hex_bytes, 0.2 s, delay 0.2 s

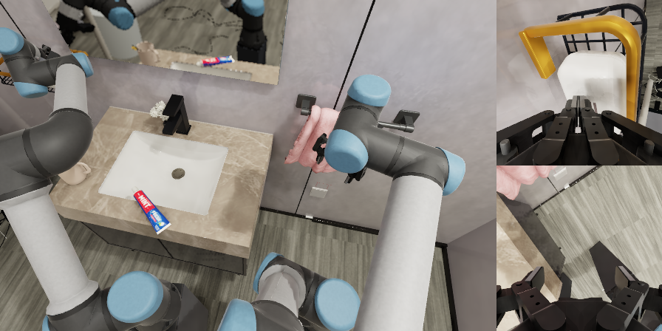R 244 655 420, 2 100 0, 72 -1 -69, 85. L -770 697 918, -26 76 60, -40 48 -78, 1. Camera 945, 1 83 55, 100 -1 0

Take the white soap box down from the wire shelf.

8008008008008008000008387FD7EB800800800FFB
